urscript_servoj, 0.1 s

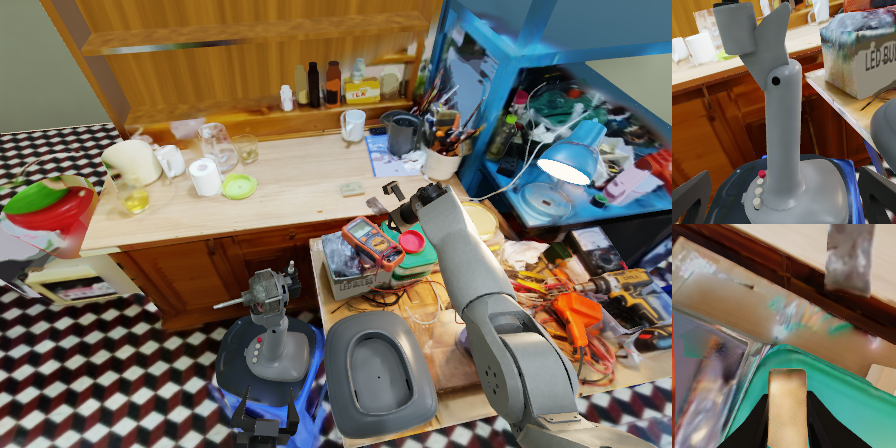R joints -37 1 4 43 36 -39 47, 783 -116 160, 35 32 -88, 61 -79 -5, 23. L joints -39 4 -5 -96 -13 -25 -12, 331 203 126, 99 -1 -11, -3 -97 -22, 89. Torso joints -269. Base. Camera 160 58 929, 63 0 -78, 0 -100 0
servoj([-0.6391, 0.0104, 0.0779, 0.7428, 0.6338, -0.6892, 0.8140]) # right
rq_move(189) # right
servoj([-0.6861, 0.0784, -0.0890, -1.6783, -0.2295, -0.4411, -0.2154]) # left
rq_move(3) # left
set_torso([-0.269])
set_base([0.000, 0.000, 0.0000])

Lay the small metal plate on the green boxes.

servoj([-0.6438, 0.0104, 0.0728, 0.7160, 0.6285, -0.6706, 0.8008]) # right
rq_move(255) # right
set_base([0.000, 0.000, -0.0004])
